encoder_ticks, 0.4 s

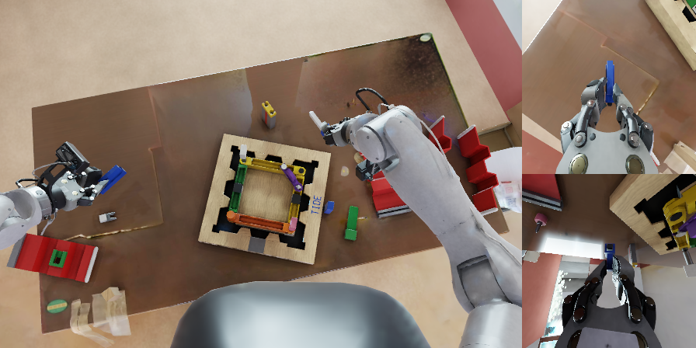R joints -27 -57 30 -77 148 -3 -63, 566 -142 123, 39 27 -88, -56 83 1, 10. L joints -10 -12 47 -84 23 -27 10, 421 416 102, 53 -48 -70, -67 -75 1, 10. Camera 190 16 1005, 28 1 -96, 4 -100 0
1743,1398,2394,1172,3734,2018,1326,10,1933,1911,2579,1094,2311,1738,2158,10

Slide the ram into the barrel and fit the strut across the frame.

1719,1451,2389,1089,3750,2088,1331,0,1919,1875,2572,1052,2348,1731,2147,0
